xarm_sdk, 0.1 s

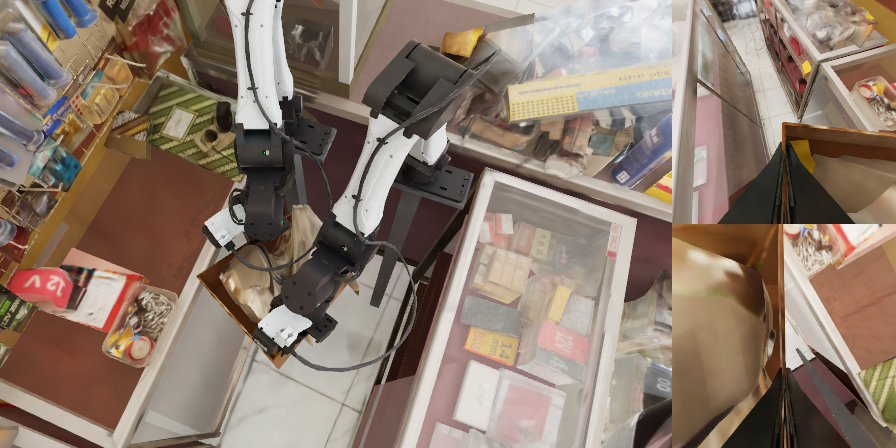R 252 -103 196, 34 -17 -93, -48 -88 -1, 4. L 417 35 210, 71 -20 -68, -30 -95 -3, 3. Camera 494 158 1049, -36 -14 -92, -36 93 0
right.set_servo_cartesian([252.0, -103.0, 195.6, -179.1, -22.3, -29.3])
right.set_gripper_position(31)
left.set_servo_cartesian([417.5, 35.5, 210.5, -177.7, -47.4, -19.0])
left.set_gripper_position(25)

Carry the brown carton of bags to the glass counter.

right.set_servo_cartesian([273.1, -57.1, 193.9, -180.6, -21.9, -17.8])
right.set_gripper_position(0)
left.set_servo_cartesian([408.9, 109.0, 202.0, -180.3, -46.7, -5.7])
left.set_gripper_position(0)
